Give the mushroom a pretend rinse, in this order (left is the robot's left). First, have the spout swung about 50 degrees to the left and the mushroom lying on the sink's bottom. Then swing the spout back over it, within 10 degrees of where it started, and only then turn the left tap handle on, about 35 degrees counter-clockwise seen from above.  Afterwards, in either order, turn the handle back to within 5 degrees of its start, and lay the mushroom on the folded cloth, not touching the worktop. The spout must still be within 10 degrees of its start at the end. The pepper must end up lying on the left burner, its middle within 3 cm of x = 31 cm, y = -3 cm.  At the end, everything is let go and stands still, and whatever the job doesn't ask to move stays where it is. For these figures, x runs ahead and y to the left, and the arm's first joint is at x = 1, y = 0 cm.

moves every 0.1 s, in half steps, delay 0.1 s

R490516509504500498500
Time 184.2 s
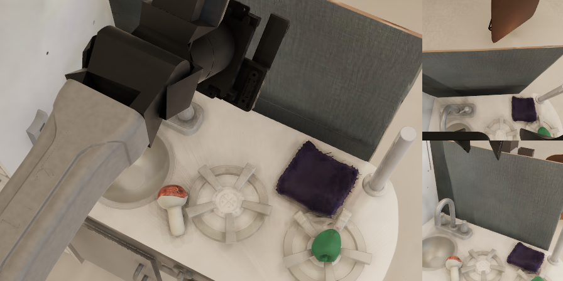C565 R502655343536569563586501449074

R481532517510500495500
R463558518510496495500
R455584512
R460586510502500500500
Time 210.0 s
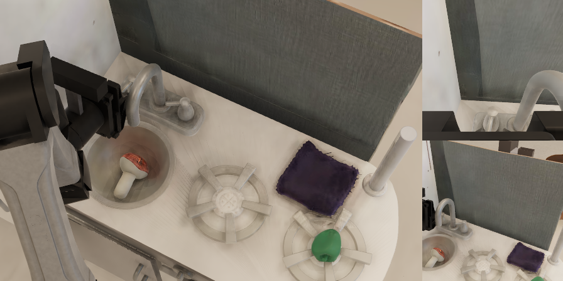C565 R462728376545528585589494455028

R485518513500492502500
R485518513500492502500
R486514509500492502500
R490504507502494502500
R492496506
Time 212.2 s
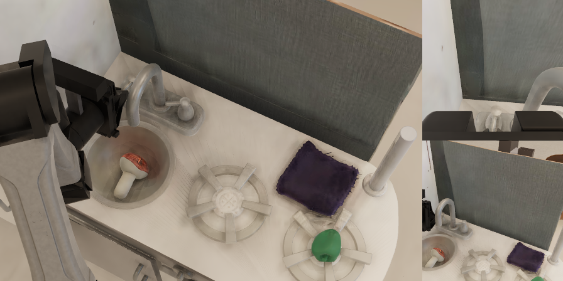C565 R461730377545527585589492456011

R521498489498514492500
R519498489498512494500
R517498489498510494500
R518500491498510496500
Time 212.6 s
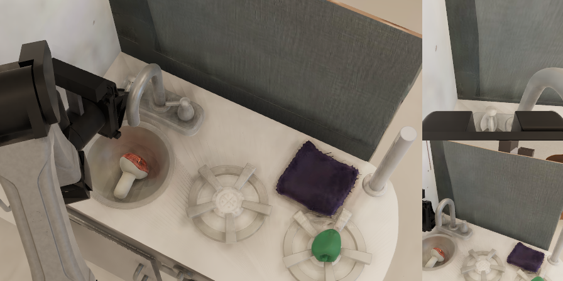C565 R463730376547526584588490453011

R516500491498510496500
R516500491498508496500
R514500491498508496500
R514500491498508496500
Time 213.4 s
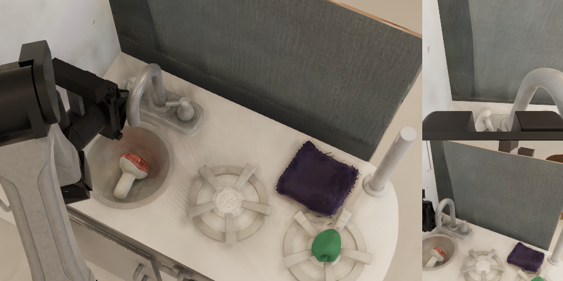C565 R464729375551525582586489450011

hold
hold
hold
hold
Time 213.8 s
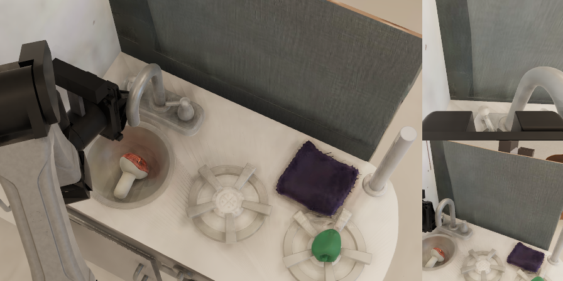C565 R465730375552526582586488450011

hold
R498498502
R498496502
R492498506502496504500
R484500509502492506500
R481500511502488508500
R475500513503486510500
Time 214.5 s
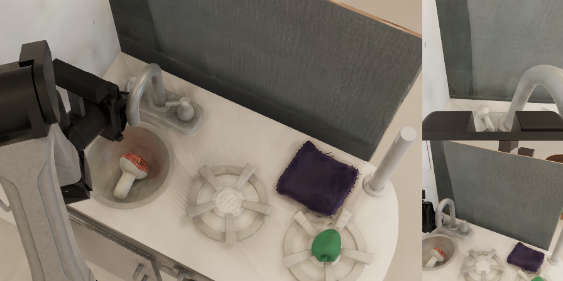C565 R465730375551527581586487450011

R473500513505486510500
R473500513505486510500
R471500514505484510500
R475498513505486510500
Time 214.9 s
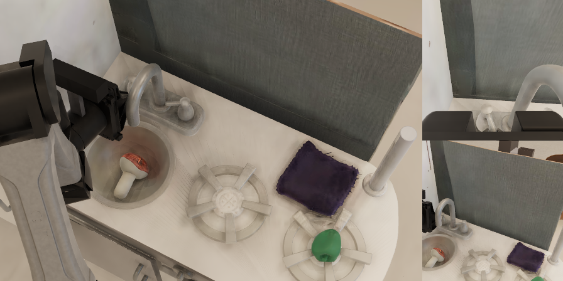C565 R464730375549527583587489452011

R477498511504488508500
R480496509504490508500
R480496509504492508500
R482496509504492508500
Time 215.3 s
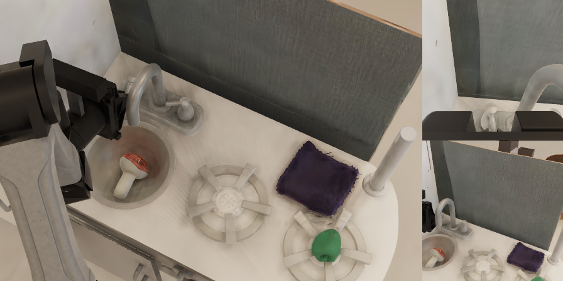C565 R462731376546528584589490455011

R482496509504492508500
R484496507504492506500
R486496507504494504500
R490494505504496504500
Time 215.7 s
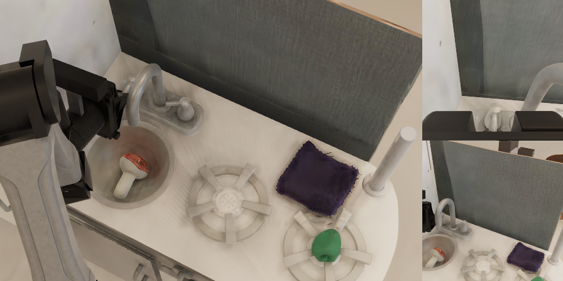C565 R461731376544529585590492457011

R494494504
R494494502
R496494502
R496494502
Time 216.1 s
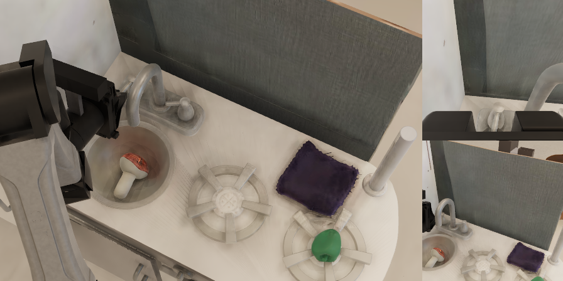C565 R460731377542529586591493458011

R500494502
R500496502
hold
hold
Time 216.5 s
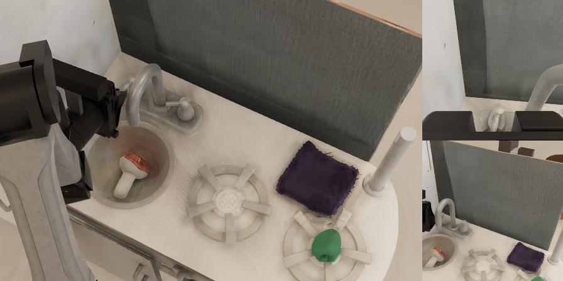C565 R460731377542528586591494458011

hold
hold
hold
hold
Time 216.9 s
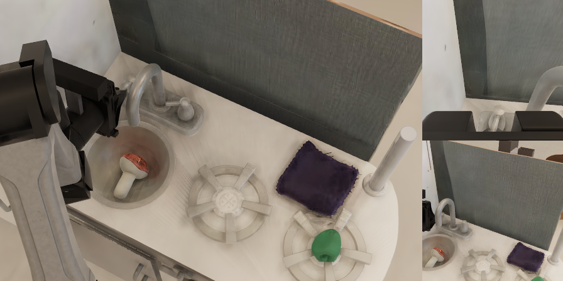C565 R460730377542528586591494458011

R504502498
R508502496498502496500
R508502496
R508502494496502494500
R510502493496502494500
R508502494496502494500
R510502493496502494500
R510502493496502494500
R510502493496502494500
R510502493496504494500
R510502493496502494500
R510502493496502494500
R510502493498504496500
R508502494
R508502494
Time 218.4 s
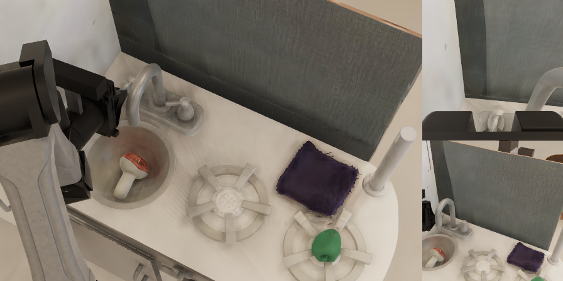C565 R460730377542528586590493458011

R506502496
R504502496
hold
hold
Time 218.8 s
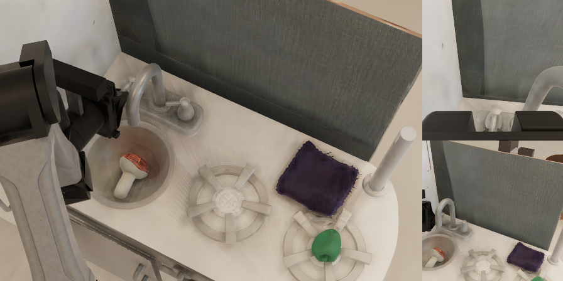C565 R461730376544528586590492457011

hold
hold
hold
R500500500498498500516
R500500500500500500516
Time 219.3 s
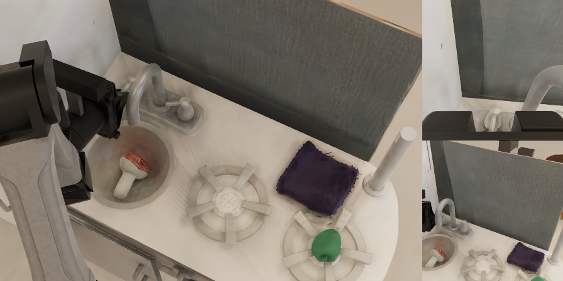C565 R461730376544528585590492457016

R498500502500498500507
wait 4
R489494491502498502500
R485490479502500506500
R476492455498498508500
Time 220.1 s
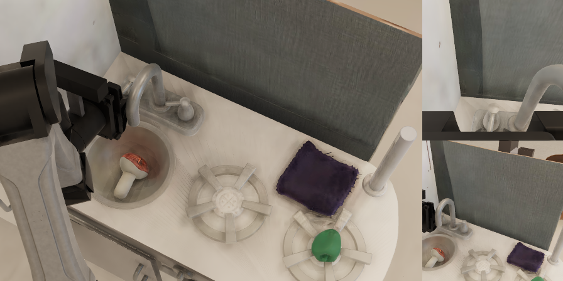C565 R462731375544529585590491457028

R469486444499498512500
R464492434491496517500
R468504428481498521500
R481510447483500517500
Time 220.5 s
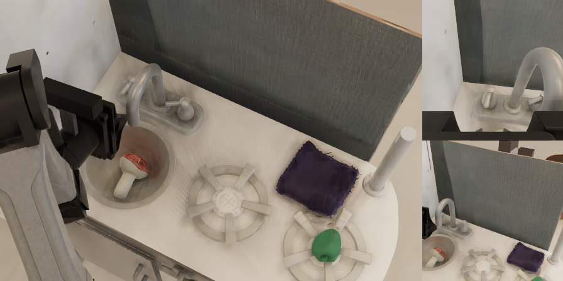C565 R459730365541534584591492459028

R485522443475500519505
R482532433467498522505
R488534425465500522516
R492532426469504522512
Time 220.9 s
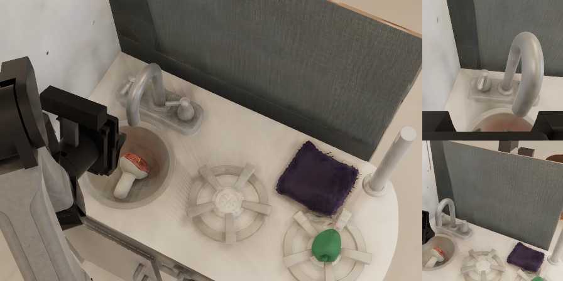C565 R459730357539545580591494458036

R495532446475504515506
R501536450477506511514
R504532460480506509515
R506528464484506509507
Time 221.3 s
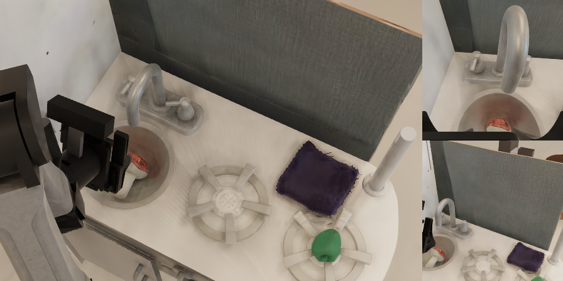C565 R459733350539556574590494457057

R509526475488506509500
R507524486492504508500
R504526492492504506500
R502530492492502506500
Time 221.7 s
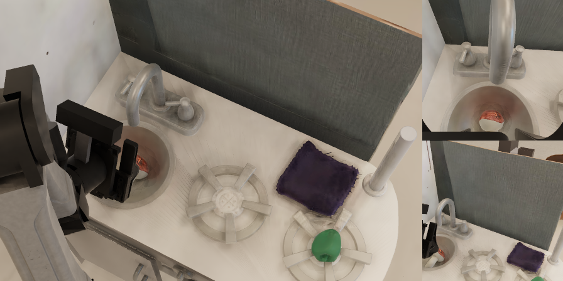C565 R461735347541559570589494454060

R502532494492502506500
R502530500494502506500
R496522506498502506500
R491514511500500508500
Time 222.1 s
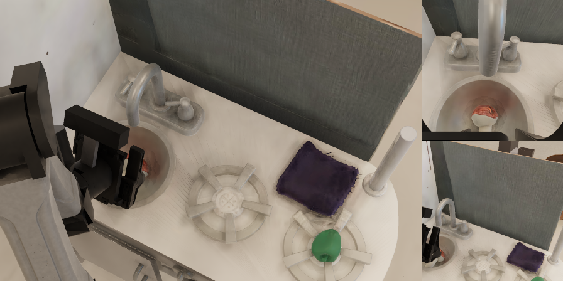C565 R463739344542562566588491453060

R489508515502498508500
R489506515502498508500
R489506515502500508500
R489506515504500506500
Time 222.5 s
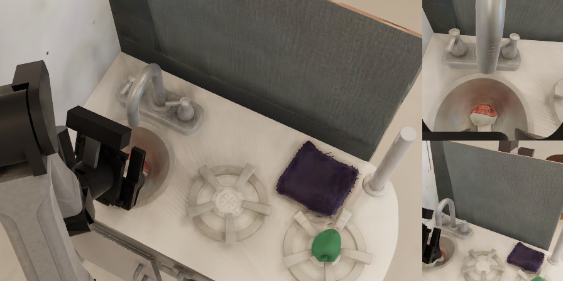C565 R463739345542563566588491453060

R491506511
R494506502
R494502500
R496498502
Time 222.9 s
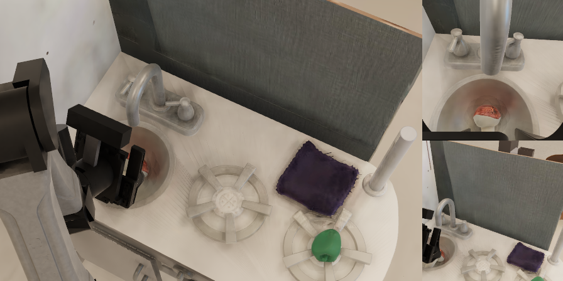C565 R463740346541563566588493453060

hold
hold
hold
hold
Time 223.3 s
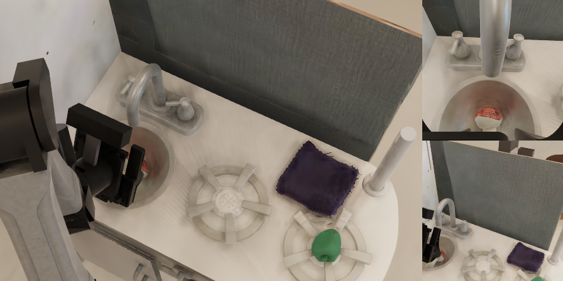C565 R462740346540562567588495452060

hold
R500512508498498502500
R501524518496496506500
R501534524496496506494
R505530528496498506494
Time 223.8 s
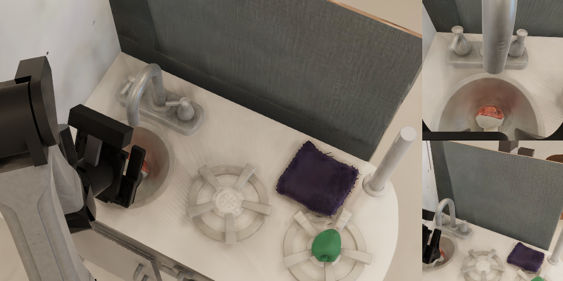C565 R462743347539564566588495453058

R505526524
R503516520
R505516512498496500500
R505514510496496500500
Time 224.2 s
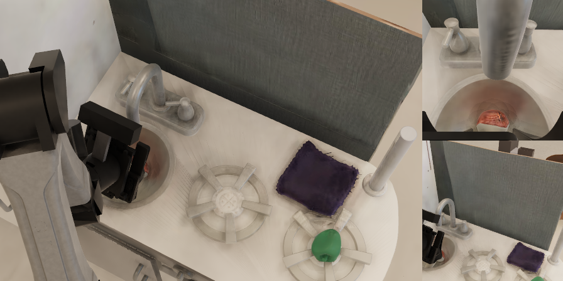C565 R463747350537566565588498452054

R507514510
R505508510
R504508506
R506508506498498498500
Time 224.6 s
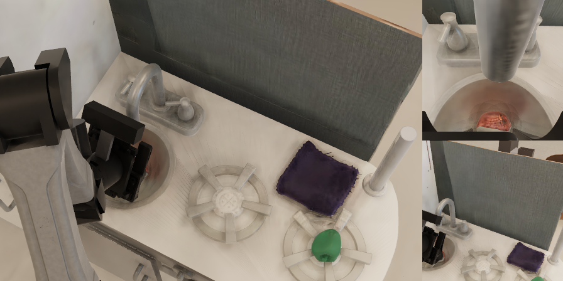C565 R463749350536567565588498452054

R506508506
R506506508
R506504508498498498500
R506504508
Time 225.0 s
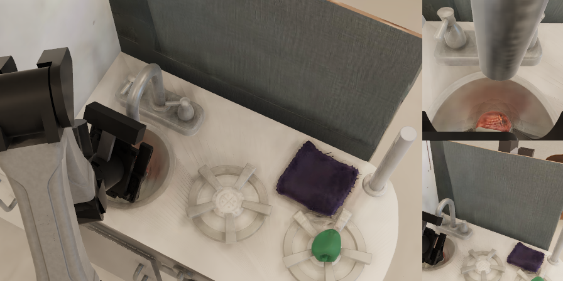C565 R463751351536568564588498452054

R506502506
R506502502
R504502500
R504502500
R506502500
R504502500
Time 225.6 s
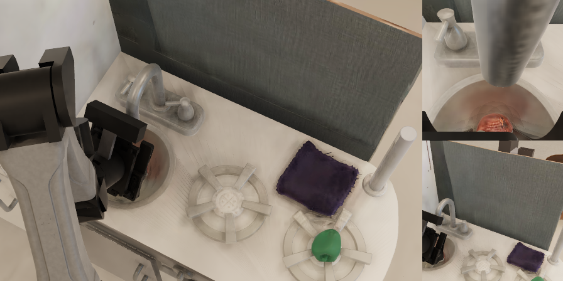C565 R463751351536568564588498453054

R504502500
hold
hold
R502502496
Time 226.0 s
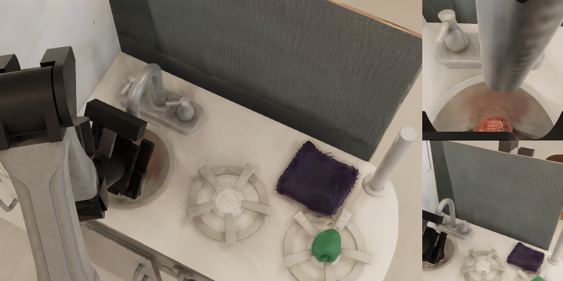C565 R464751352536568564588497453054

R500502496
R500502496
R500502496
R500502496
R500502496
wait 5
R500500498498500500470
R500500498500500500470
R500500498500500500483
